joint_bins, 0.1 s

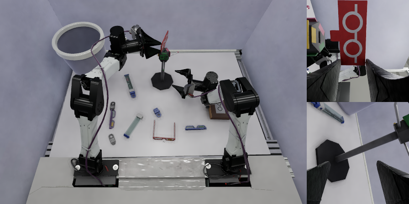R joints 10 126 55 73 -67 -58, 449 -83 110, 23 97 -1, 50 -11 86, 85. L joints -15 124 101 23 60 -90, 487 13 307, 27 -96 0, 0 0 100, 43. Camera -112 42 851, 49 0 -87, -1 -100 0

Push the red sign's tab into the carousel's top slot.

128 128 128 128 128 128 254 128 135 137 124 135 129 0
